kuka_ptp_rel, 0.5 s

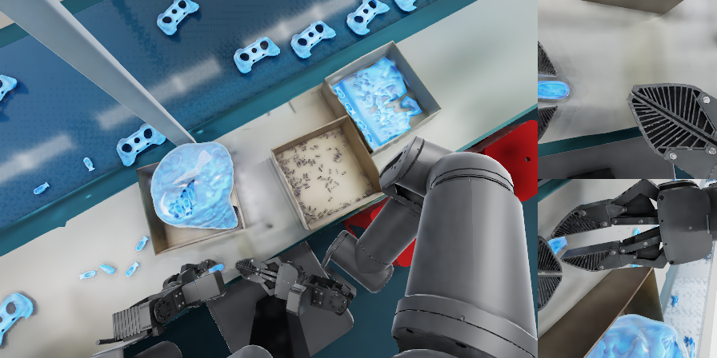R joints 135 -126 -35 -113 -14 -32 -63, 122 -72 66, 61 71 -36, 76 -65 1, 3. L joints -12 35 -83 -138 -64 78 -78, 137 12 27, -4 -30 -95, -99 13 0, 27. Camera 188 -196 701, 15 -7 -99, -49 -87 -1

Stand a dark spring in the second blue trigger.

R: PTP_REL {A1 9.26, A2 -12.36, A3 -8.20, A4 13.57, A5 3.61, A6 -4.43, A7 -4.87}
R: GRIP(0.0)
L: PTP_REL {A1 43.41, A2 21.69, A3 55.16, A4 -1.70, A5 56.12, A6 -51.10, A7 40.54}
L: GRIP(27.0)
